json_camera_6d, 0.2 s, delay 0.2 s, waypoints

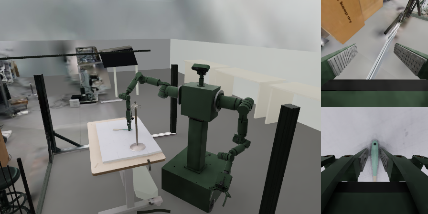R -327 229 2229, 0 94 34, -2 34 -94, 32. L 383 664 1445, -42 84 -34, -81 -18 56, 85. Base. Camera 994, 0 -94 -34
{"right": {"position": [-0.327, 0.229, 2.229], "rotation": [1.000, 0.004, -0.015, -0.016, 0.342, -0.940], "gripper": 0.032}, "left": {"position": [0.383, 0.664, 1.445], "rotation": [-0.409, -0.510, -0.757, -0.812, -0.175, 0.557], "gripper": 0.085}, "base": [0.000, 0.000, 0.000]}

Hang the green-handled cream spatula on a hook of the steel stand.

{"right": {"position": [-0.327, 0.228, 2.229], "rotation": [1.000, 0.007, -0.025, -0.026, 0.346, -0.938], "gripper": 0.018}, "left": {"position": [0.383, 0.665, 1.445], "rotation": [-0.409, -0.510, -0.757, -0.812, -0.175, 0.557], "gripper": 0.085}, "base": [0.000, 0.000, -0.002]}
